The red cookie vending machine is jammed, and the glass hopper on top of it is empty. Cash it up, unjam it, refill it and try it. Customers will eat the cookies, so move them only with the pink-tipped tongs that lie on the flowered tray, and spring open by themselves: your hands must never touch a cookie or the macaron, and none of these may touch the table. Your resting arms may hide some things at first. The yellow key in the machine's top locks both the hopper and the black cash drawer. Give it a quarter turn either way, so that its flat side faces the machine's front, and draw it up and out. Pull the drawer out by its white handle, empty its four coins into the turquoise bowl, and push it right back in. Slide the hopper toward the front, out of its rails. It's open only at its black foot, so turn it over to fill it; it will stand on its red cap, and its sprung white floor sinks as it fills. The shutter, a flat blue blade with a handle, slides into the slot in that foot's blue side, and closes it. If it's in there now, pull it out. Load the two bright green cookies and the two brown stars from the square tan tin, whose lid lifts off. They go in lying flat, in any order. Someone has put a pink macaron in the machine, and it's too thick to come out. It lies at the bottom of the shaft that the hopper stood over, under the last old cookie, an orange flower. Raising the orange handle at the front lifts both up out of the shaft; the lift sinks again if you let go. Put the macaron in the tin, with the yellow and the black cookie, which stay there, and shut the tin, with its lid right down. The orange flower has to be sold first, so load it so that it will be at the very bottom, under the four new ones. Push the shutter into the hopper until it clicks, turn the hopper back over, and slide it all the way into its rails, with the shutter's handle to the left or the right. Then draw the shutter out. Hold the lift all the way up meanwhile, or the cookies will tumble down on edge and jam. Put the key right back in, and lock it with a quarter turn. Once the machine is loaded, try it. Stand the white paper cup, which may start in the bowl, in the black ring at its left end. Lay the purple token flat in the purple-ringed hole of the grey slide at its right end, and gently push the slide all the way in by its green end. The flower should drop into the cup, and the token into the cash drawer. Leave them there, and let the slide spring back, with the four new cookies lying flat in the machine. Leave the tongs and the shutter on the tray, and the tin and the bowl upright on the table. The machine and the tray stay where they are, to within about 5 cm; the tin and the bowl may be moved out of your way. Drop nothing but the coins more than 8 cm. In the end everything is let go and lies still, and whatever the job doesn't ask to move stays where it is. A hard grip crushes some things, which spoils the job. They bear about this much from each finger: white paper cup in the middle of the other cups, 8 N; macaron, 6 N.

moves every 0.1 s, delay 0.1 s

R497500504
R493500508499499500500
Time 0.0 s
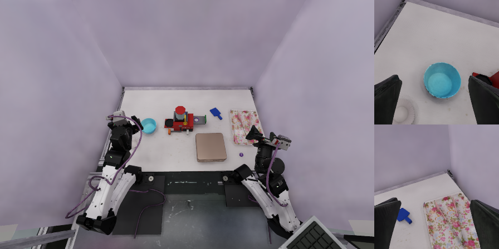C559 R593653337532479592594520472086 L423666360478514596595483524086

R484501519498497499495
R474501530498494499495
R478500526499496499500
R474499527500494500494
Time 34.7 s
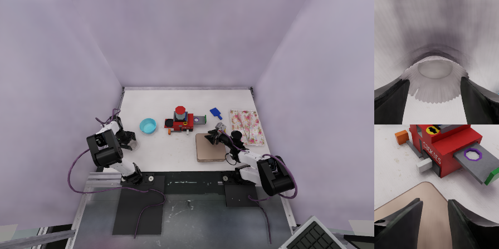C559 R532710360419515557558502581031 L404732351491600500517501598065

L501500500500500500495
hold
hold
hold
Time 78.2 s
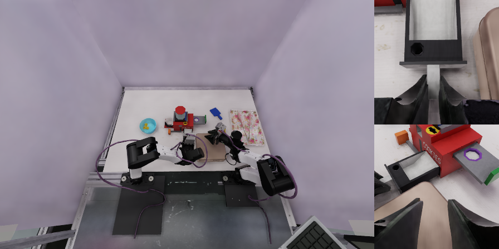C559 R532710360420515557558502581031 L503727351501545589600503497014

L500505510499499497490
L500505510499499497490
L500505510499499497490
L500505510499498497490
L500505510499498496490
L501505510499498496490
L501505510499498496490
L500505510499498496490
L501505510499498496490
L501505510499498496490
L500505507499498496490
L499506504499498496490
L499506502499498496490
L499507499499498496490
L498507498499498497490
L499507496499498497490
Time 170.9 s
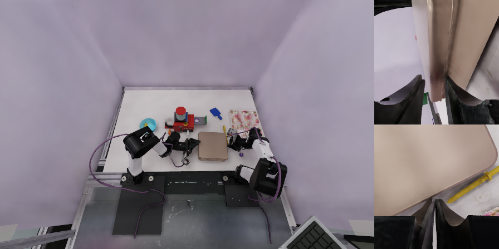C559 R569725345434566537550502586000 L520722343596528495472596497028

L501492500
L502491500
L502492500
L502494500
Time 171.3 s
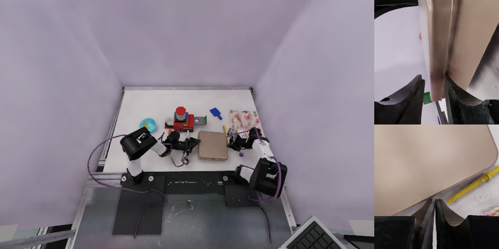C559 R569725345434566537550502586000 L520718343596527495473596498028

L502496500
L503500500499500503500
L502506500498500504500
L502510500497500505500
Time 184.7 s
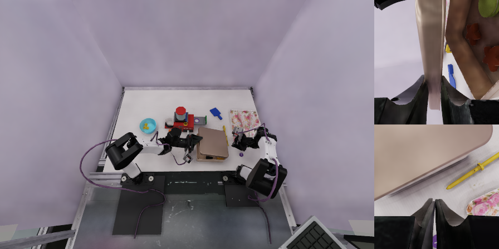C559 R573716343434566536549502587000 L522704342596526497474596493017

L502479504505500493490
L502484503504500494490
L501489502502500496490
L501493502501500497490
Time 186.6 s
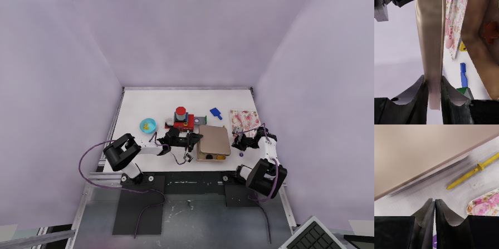C559 R573716343434566536549502587000 L521698342598519501481598496017

L473464492504476488490
L470461496504472487490
L465467504503469489490
L460474508502467491490
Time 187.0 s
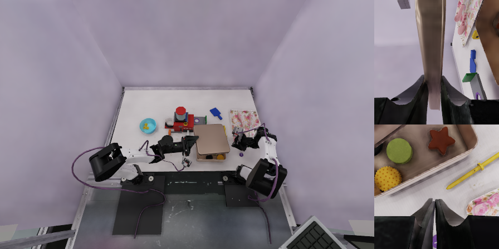C559 R573716343434566536549502587000 L515687336598508519492600498017

L456481512501465494490
L453490514500464497490
L450499516499463500490
L447505518498463502490
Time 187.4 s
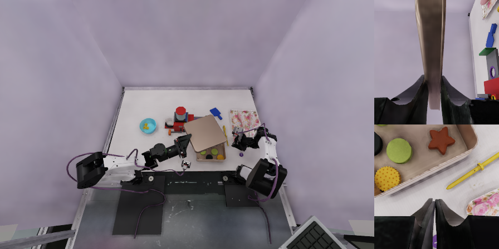C559 R573716343434566536549502587000 L505678336590497544503600500017

L444508519497462504490
L443508518497462504490
L443508516498463504490
L442509514498463505490
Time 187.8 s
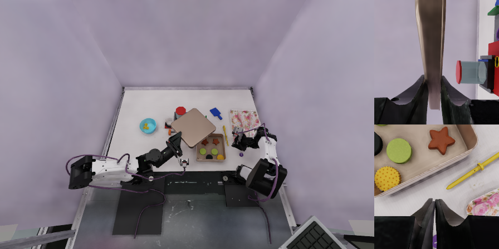C559 R573716343434566536549502587000 L492676339573496568505600500017

L442509513498463506490
L441507511498463505490
L442507510498464505490
L443507510498464505490
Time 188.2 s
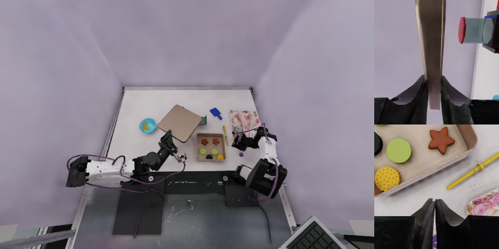C559 R573716343434566536549502587000 L478676342549498587504600500017

L445509510498465504490
L448511509497467504490
L450514510497468503490
L452518511496468504490
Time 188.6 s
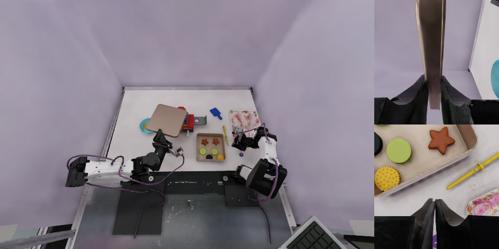C559 R573716343434566536549502587000 L466677346524500597504600499017

R496492500501501502514 L454522512496469504490
R491485499502501505509 L457527512496470504490
R484472501504501509528 L463530512495473504490
R479461503505502514518 L467532512495475504490
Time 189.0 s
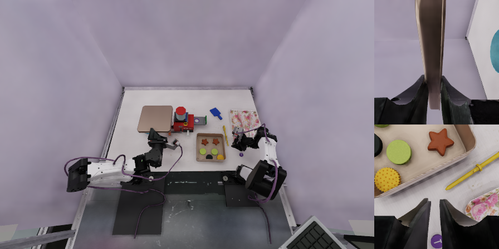C559 R572714343433564538550500587013 L454682351496503600505600497017

R479461504504501514515 L473528508496480503490
R476458504504501516525 L475529508496482502490
R474457503504500516524 L476530509496482502490
R475457503504500516518 L476529509497482502490
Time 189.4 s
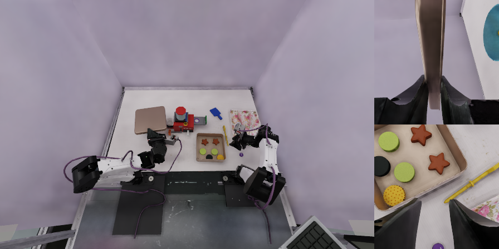C559 R567703345427553543551500586051 L448690355480508598505600493017

R477457504504500515520 L478530509496483502490
R479462503503499513519 L481526508498484500490
R481468503502499512514 L482521507500485498490
R485474503502499510500 L486515506500488499490
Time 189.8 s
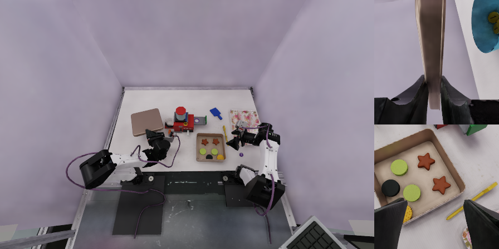C559 R562693345422543545551501586070 L442700359466513593503599487017

R488478504502500508512 L490510505501490499490
R491480505503499506512 L493505505502491498490
R492481506504499505509 L494505505502491499490
R493482506504499504500 L495504505502492499490
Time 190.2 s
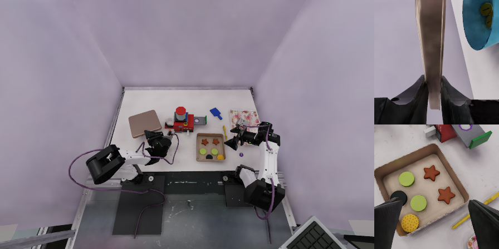C559 R559689345420538546551504586082 L440705361460515591505599486017

R493483506504499504500 L494504504502492500490
R494486505504499503500 L495501503502493500490
R495486505504498503500 L496501503501493500490
R495487505504498502500 L496501503501493501490
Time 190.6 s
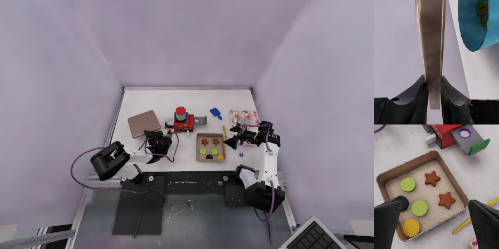C559 R558686345419536547551504586082 L439706362457515589508599487017

R496489505503498502500 L496501502501494502490
R496491505503498501500 L495502500499495504490
R497492505503499501500 L495500499500496504490
R498492505503499501500 L496498499500496503490
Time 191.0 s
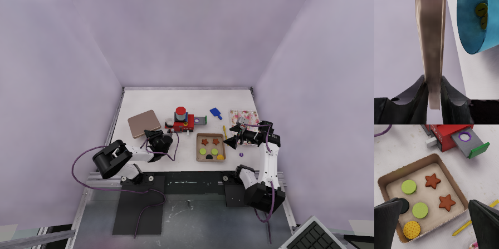C559 R557685346419535546551504586082 L439707363456516588509599487017

R498493504503499501500 L496498499500496503490
R498493504503499500500 L496498499500496504490
R498494504 L496498499500496504490
R499495503 L496498498500496504490
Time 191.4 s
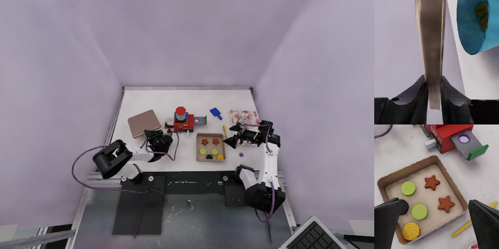C559 R557684346418534547550503586082 L438708363455516588509599487017

R500497502 L497497498501497503490
L497497498
L498498499
hold
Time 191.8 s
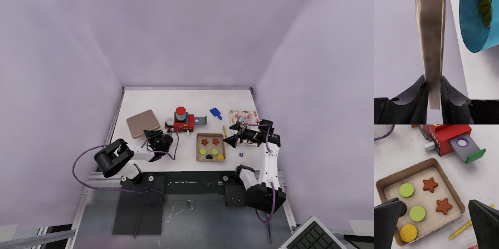C559 R557683347418533547550502587082 L438707363453514587507599488017

hold
hold
hold
hold
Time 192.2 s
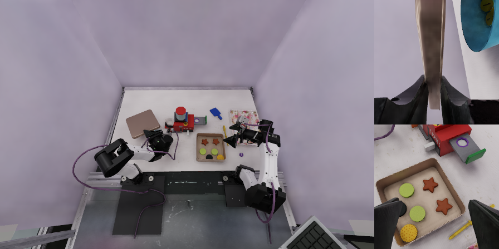C559 R557683347418533547550502587082 L438706363452513587506599488017

hold
hold
L500502499
L499502499
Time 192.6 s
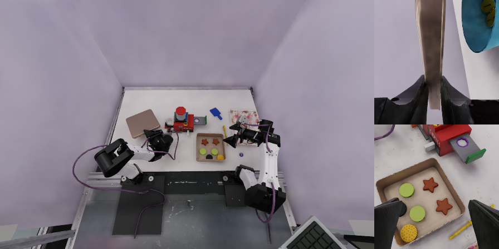C559 R557683347418533547550502587082 L438706363452513587507599489017

L500506500500500499490
L501510500501500497490
L501518500501500497490
L500524500502500496490
L499526499502501497490
L499525499502501497490
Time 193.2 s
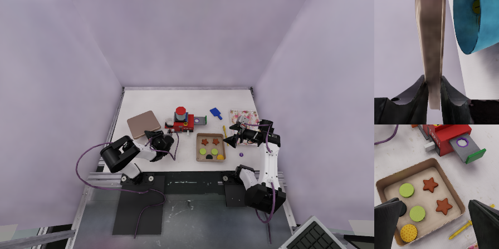C559 R557683347418533547550502587082 L438713363452514587505599487017

L500518500503501496490
L501513501503501496490
L501510500502501497490
L500509499
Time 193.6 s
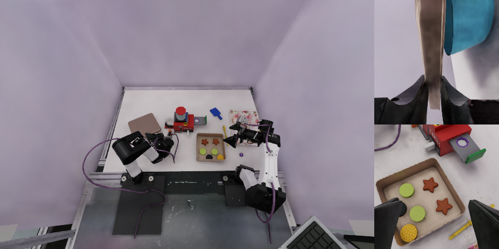C559 R557683347418533547550502587082 L438718363452513587506599488017

L500506499500501499514
L499504499
L499502499499501499518
L499502499499501500506
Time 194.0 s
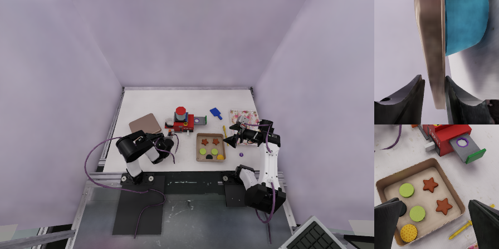C559 R557683347418533547550502587082 L438719363452513587507599489031

L499503498
L499503498
L499503499
L500502499
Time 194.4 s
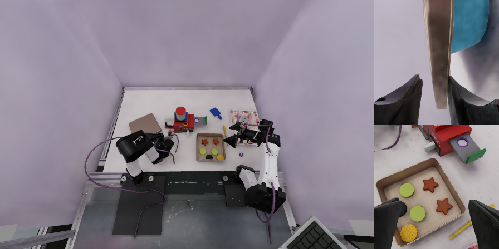C559 R556683347418533547550502587082 L437719363452513587507599489034

L500505499498500499500
L500508499496500498500
L501510499496501498500
L503509501496501497500
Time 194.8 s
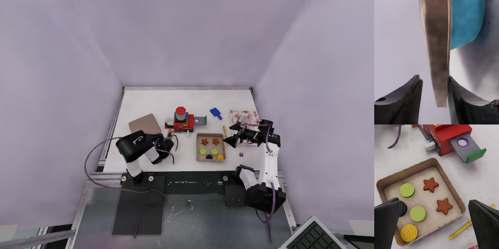C559 R556683347418533547550502587082 L436722361452516586505599485034

L505507502497501495500
L505506503497500495500
L506505504498500494500
L506505504498500494500
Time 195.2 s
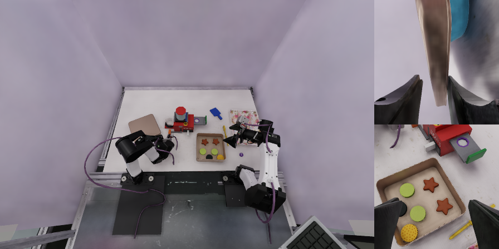C559 R556683347418533547550502587082 L436724361452520586506598481034

L506504504498500494500
L505503505499500494500
L506500505500500494500
L506498506501500495500
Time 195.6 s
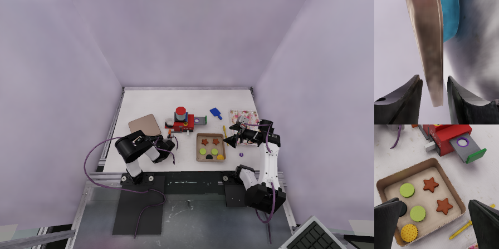C559 R556683347418533547550502587082 L436726361453524585508597478034

L507496501501499496500
L507495497501499497500
L509493493502499497500
L509492490502499498500
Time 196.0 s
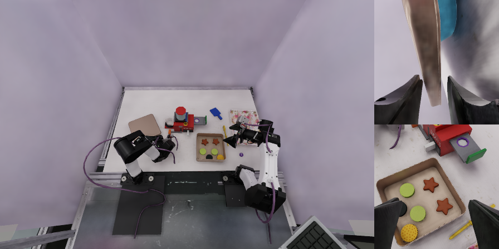C559 R556683347418533547550502587082 L436727360452526584510597476034

L510491488
L509488488503498499500
L507486488503498500500
L506485488503498500500
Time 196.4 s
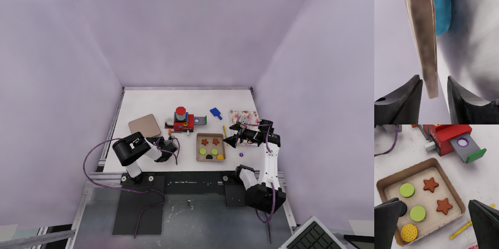C559 R556683347418533547550502587082 L439726356453527584512596475034

L503486491503498501500
L504485492504499501500
L505484492504499501500
L509483494504500500500
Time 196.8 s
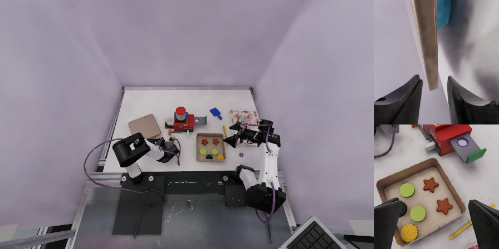C559 R556683347418533547550502587082 L440725353452528583512596475034

L511483497505500499500
L508486498504500500500
L505488499504500501500
L504489500504501501500
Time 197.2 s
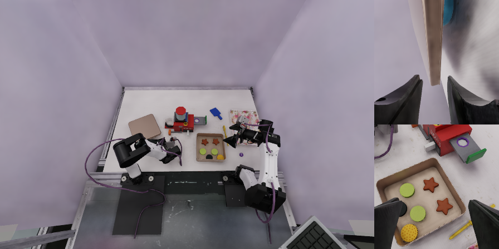C559 R556683347418533547550502587082 L442723352452528583514596476034

L504490501504501501500
L505490502504501501500
L504490502504501501500
L504491502503501501500
